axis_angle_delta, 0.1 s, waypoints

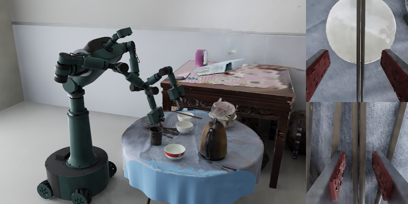R 432 37 19, 34 -4 -94, -11 -99 0, 27. L 511 266 124, 37 -10 -92, -26 -97 0, 51. Camera 1004 -1677 880, -32 88 -34, 94 34 0

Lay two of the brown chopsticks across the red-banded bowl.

right position: 0.0 0.0 -0.4; rotation: 0.13 -0.17 -0.98 0.2
left position: 0.0 0.0 0.0; rotation: 0.05 1.00 0.04 0.4; gripper: 5.1
